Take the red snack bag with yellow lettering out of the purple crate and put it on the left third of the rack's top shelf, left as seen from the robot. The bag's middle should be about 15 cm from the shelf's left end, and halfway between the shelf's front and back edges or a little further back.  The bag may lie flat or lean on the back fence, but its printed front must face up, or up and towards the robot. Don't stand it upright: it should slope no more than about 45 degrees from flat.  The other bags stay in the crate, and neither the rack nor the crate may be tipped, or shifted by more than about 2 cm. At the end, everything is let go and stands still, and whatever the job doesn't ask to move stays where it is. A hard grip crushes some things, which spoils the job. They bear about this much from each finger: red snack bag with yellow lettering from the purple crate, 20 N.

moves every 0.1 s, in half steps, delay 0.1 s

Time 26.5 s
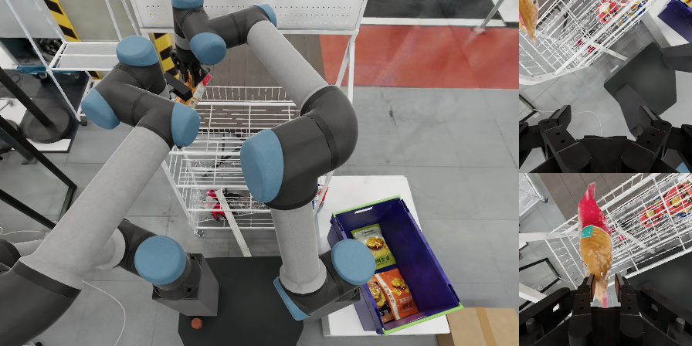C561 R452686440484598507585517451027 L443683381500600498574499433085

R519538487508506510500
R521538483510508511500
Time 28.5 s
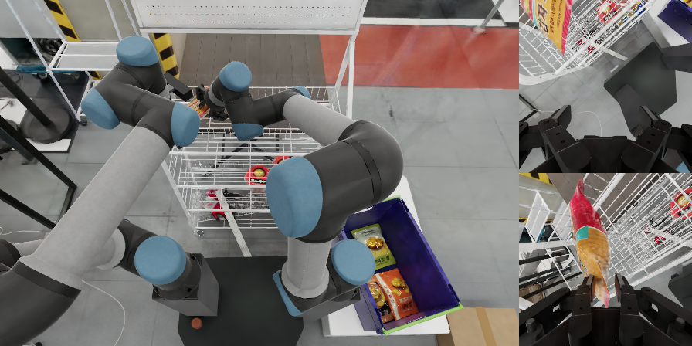C561 R462705426459584535562554444027 L443683381500600498574499433085

R519530469517510516500
R516526474513508515500
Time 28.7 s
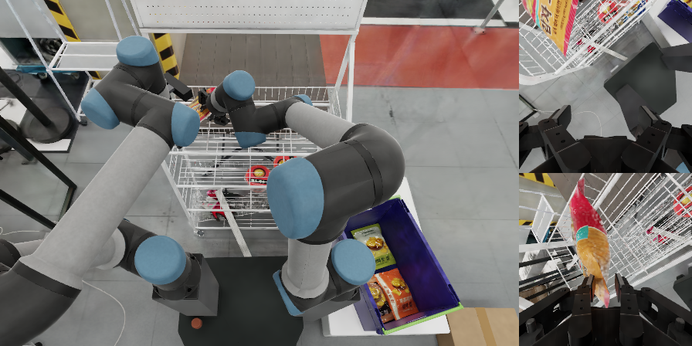C561 R463706424457582538559558444027 L443683381500600498574499433085

R516526474515508516500
R515528476515506516500
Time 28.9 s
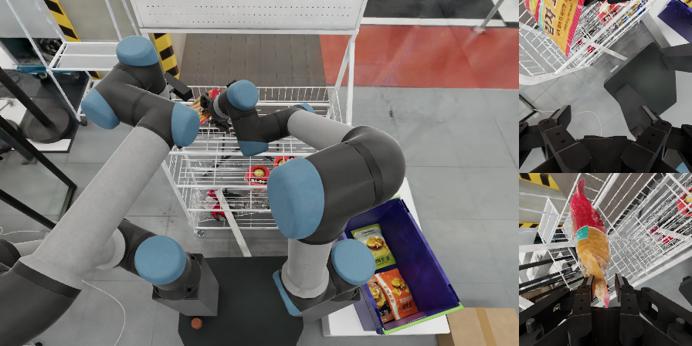C561 R464708422455579542556562445027 L443683381500600498574499433085

R516532474515506516500
R516536474517506516500
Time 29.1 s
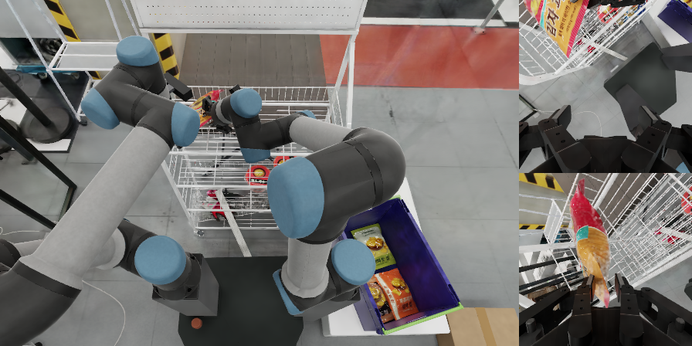C561 R465710421453576545554565446027 L443683381500600498574499433085

R517538473517506516500
R515534476513504515500
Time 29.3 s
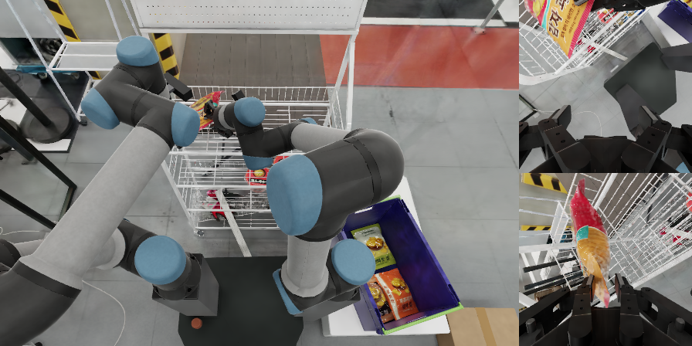C561 R466712420451573548551569448027 L443683381500600498574499433085

R515538481515504516500
R515540483515502516500
